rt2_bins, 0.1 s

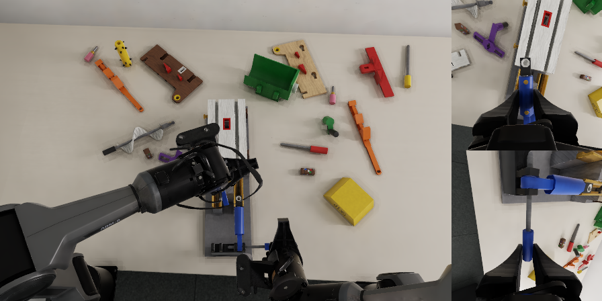R 93 -92 85, 49 -3 -87, 87 7 49, 14. L 218 43 156, 26 -4 -96, 30 -95 12, 19. Camera -3 12 840, 38 3 -93, 5 -100 -1

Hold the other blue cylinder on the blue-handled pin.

0 128 128 128 128 128 128 255 118 127 126 127 128 121 241
